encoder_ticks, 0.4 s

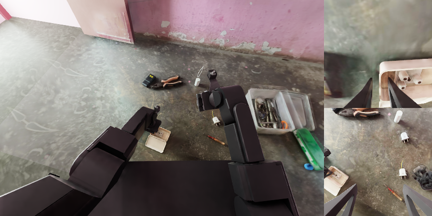R joints -7 3 6 -98 -4 4 77, 535 -165 250, 44 8 -89, 18 -98 0, 74. L joints 23 2 -25 36 11 -6 -63, 496 82 20, -9 -4 -100, -40 -91 8, 24. Torso joints 328. Base. Camera 216 22 762, 49 0 -87, -1 -100 -1
1971,2078,2114,938,1999,2093,2930,74,2315,2075,1763,2461,2168,1982,1333,24,328,0,0,2048

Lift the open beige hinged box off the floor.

1971,2078,2114,938,1999,2093,2930,76,2319,2075,1760,2461,2168,1982,1333,25,328,0,0,2048
